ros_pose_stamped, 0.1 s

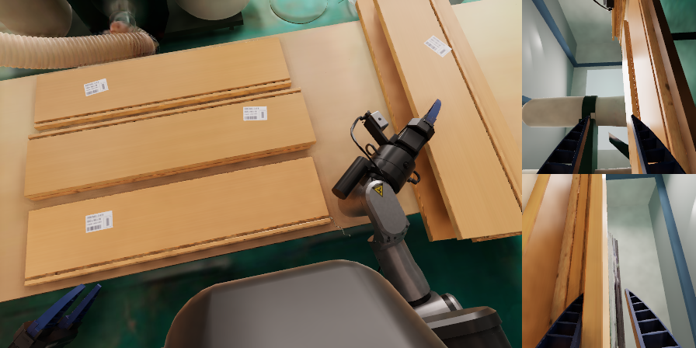R 429 -487 94, 64 -76 -3, 0 -4 100, 45. L 190 304 107, 69 -72 0, 0 0 -100, 53. Camera 134 -17 705, 34 -7 -94, -20 -98 0
right_pose: {position: {x: 0.4292, y: -0.4869, z: 0.0936}, orientation: {x: 0.677, y: 0.237, z: 0.248, w: 0.651}}
right_gripper: {position: 0.0450}
left_pose: {position: {x: 0.1903, y: 0.3036, z: 0.1067}, orientation: {x: -0.262, y: 0.656, z: -0.657, w: 0.263}}
left_gripper: {position: 0.0527}

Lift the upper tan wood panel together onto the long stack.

right_pose: {position: {x: 0.4295, y: -0.4858, z: 0.0905}, orientation: {x: 0.682, y: 0.235, z: 0.251, w: 0.646}}
right_gripper: {position: 0.0499}
left_pose: {position: {x: 0.1902, y: 0.3036, z: 0.1066}, orientation: {x: -0.261, y: 0.656, z: -0.657, w: 0.263}}
left_gripper: {position: 0.0552}
